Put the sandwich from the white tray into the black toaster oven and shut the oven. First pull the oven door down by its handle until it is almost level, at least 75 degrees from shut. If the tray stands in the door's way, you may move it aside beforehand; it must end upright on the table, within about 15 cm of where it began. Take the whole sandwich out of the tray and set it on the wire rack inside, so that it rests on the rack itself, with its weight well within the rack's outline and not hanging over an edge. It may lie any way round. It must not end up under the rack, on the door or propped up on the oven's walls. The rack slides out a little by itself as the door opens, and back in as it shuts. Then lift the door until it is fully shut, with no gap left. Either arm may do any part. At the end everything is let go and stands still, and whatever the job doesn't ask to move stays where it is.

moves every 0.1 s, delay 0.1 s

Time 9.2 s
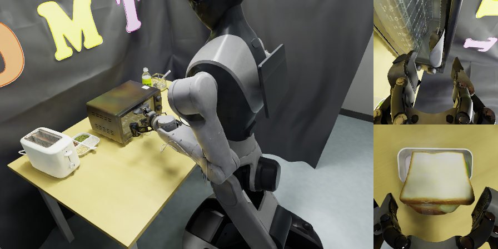C535 R498696533445580476445487583121e608633571 L440676528444518581484402510050e529659415

R493508497500501500494
R497503499500501500494
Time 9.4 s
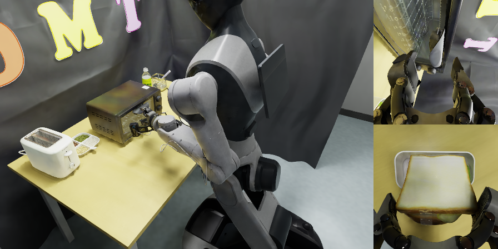C535 R496698532445580476445487583121e607636569 L440676528444518581484402510050e529659415

R499501500500500500488
R500501500500500500488
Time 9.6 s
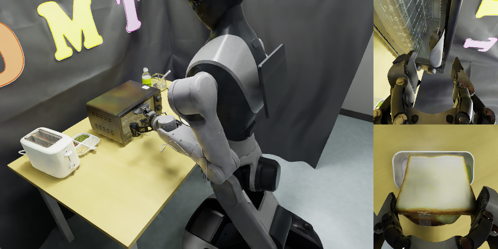C535 R496699532445580476446487583116e607637569 L440676528444518581484402510050e529659415

R500501500500500500488
R500501500500500500488
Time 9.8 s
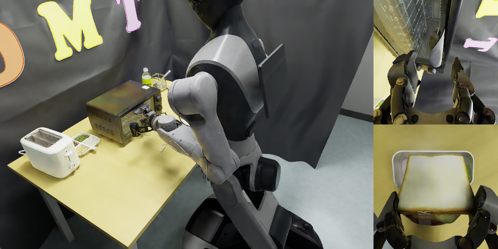C535 R496699532445580476446487583109e607637569 L440676528444518581484402510050e529659415

R500501500500500500488
R500501500500500500494
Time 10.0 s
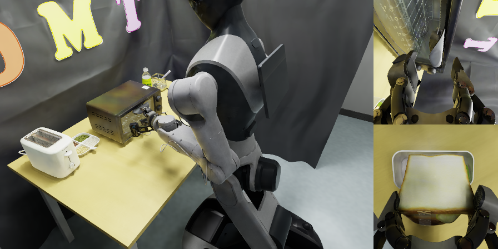C535 R496699532444580476446487583108e607637569 L440676528444518581484402510050e529659415

R500500500500500500494
R503500505500500500494
